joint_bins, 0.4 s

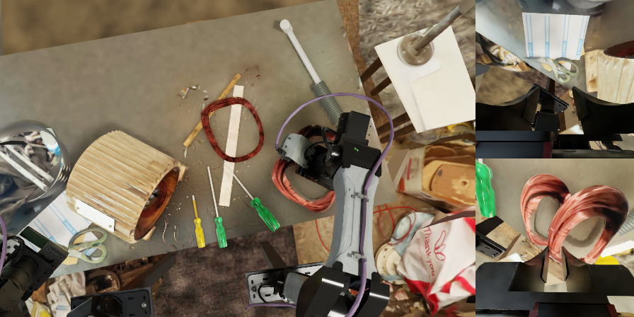R joints -24 96 70 -63 -10 -81, 265 -353 92, 8 15 -99, 84 -54 -1, 26. L joints 25 55 50 -65 -6 -14, 151 309 145, 27 24 -93, 65 -76 0, 73. Camera 219 -134 923, 14 -1 -99, -14 -99 0

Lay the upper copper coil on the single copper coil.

165 128 128 139 132 168 0 128 128 128 128 128 128 216
